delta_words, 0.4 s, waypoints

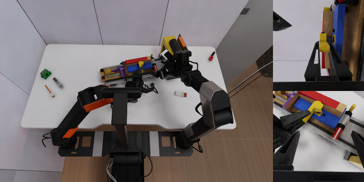R 124 724 518, -60 57 56, 70 5 71, 96. L 42 766 532, 26 1 97, 3 100 -1, 15. Camera 896, 2 89 46, 100 -2 0

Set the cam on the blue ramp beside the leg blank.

R right 0 open 1 L down 4 tipnear 1 tipleft 1 close 15
